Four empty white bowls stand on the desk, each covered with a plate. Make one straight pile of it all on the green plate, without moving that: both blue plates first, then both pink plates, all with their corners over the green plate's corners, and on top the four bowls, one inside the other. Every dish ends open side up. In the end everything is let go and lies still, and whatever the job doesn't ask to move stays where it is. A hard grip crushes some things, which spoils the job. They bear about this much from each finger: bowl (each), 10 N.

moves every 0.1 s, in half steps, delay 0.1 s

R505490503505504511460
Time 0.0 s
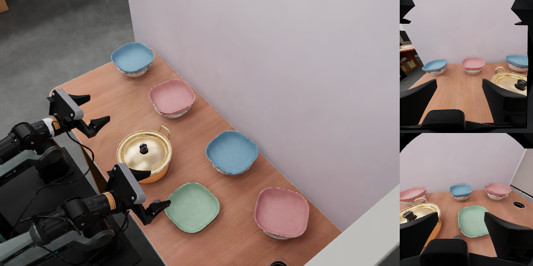C552 R472737380577537552555503416100 L421733450570524567567509426100

R510482506508508523460
R517470510512514534460
R522464513516518539460
R527466516517522543471
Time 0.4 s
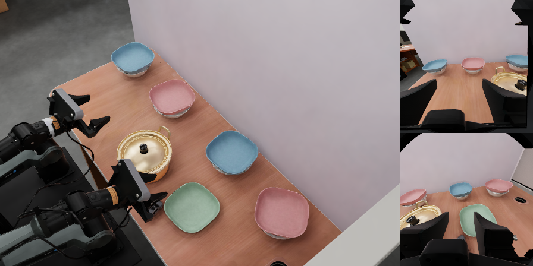C552 R473734381574545550551512415046 L421733450570524567567509426100

R529470520515522544488
R534474522513524544500
R539478523513526544500
R541484525510526543500
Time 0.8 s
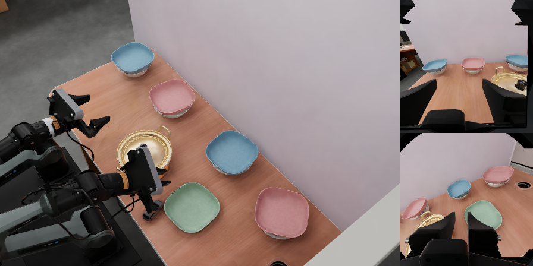C552 R478729385566560546531534411026 L421733450570524567567509426100

R545488526510526541500
R548494527510528541500
R548496529510530541500
R551502531510530541500
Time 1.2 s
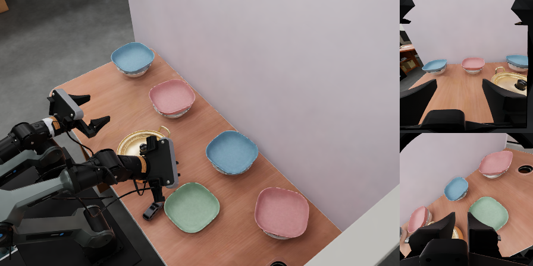C552 R485728389558570541513542410026 L421733450570524567567509426100

R551506533508530541500
R554514534508532541500
R554520534508532541500
R555526532506534542500
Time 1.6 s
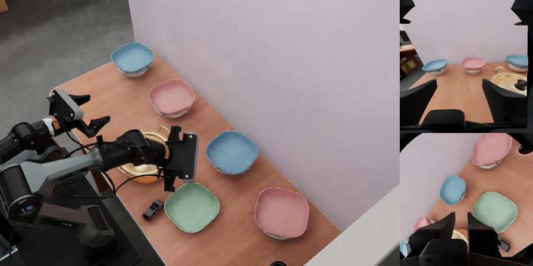C552 R493730395547581535487545412026 L421733450570524567567509426100

R555530532506534540500
R551536531503534538500
R546538528502532534500
R536532520502526526500
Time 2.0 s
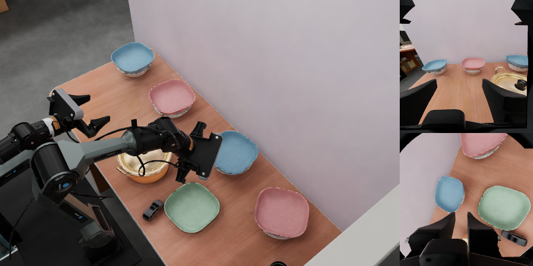C552 R502736401533590529460541418026 L421733450570524567567509426100

R529526516501522522500
R524524513500518518500
R521522509500516516500
R516518508501514514500
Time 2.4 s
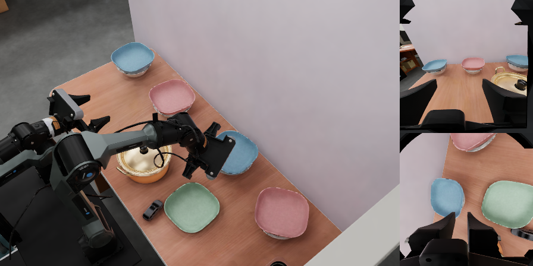C552 R506739404527593526449537422026 L421733450570524567567509426100

R514516505501512512500
R511510503500508508500
R511510502500506508500
R511510503500508508500
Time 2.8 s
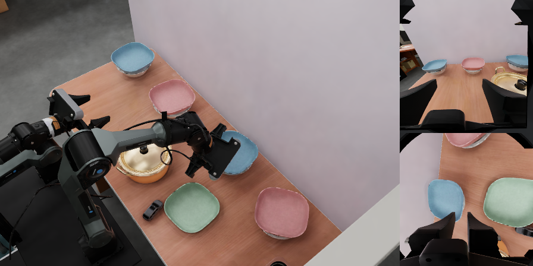C552 R508742405523594525443534425026 L421733450570524567567509426100

R511514503500508510500
R509512504500508508500
R506508501499506506500
R504504499
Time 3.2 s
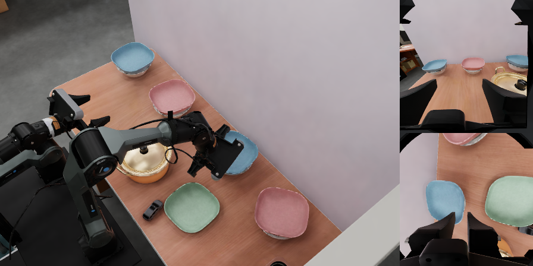C552 R509743406521595525440532427026 L421733450570524567567509426100

hold
hold
hold
hold
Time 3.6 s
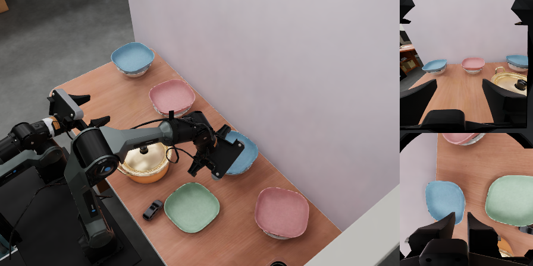C552 R509744406520595524439532427026 L421733450570524567567509426100

hold
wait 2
R501514504
R504528507501502498500
R505542511503504495500
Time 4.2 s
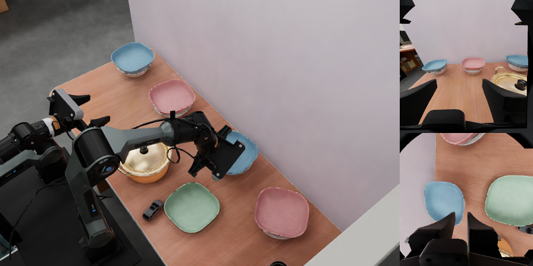C552 R510744406520595524438531428026 L421733450570524567567509426100

R505550513503504495500
R505548513
R505544513
R503536514
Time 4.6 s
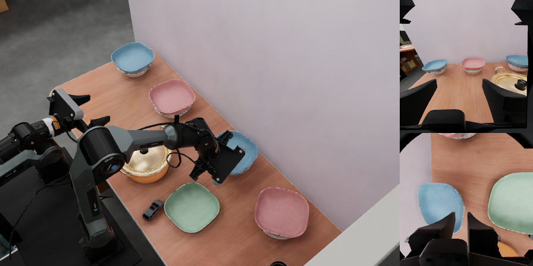C552 R511751407522595524436532430026 L421733450570524567567509426100

R503530512
R500520508
R499514506
R497508505501500498474
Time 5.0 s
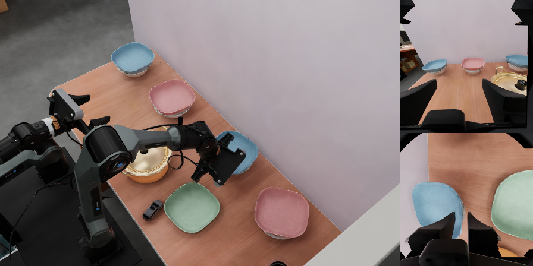C552 R512755408522595524437533430026 L421733450570524567567509426100

R495506505501500498474
R495506505501500498488
R495504503
R496504501
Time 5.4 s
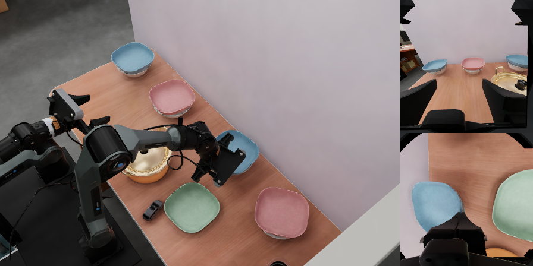C552 R512756409523594525437534430002 L421733450570524567567509426100

R496504499
R496486499
R496470499
R498444499
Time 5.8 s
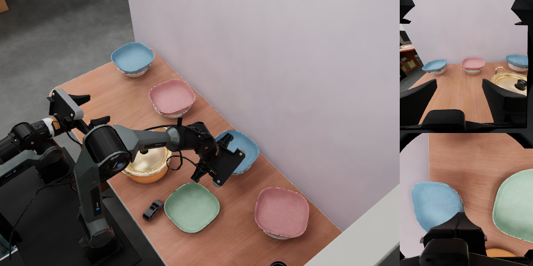C552 R512756409523594525437534430002 L421733450570524567567509426100

R502418501
R507428504
R507452502
R506476499
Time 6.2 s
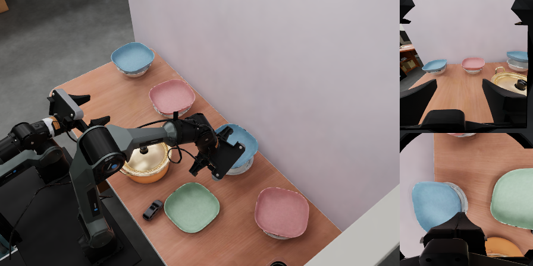C552 R511748409521594525436533431002 L421733450570524567567509426100

R506484499
R508482498
R508484500
R506488501
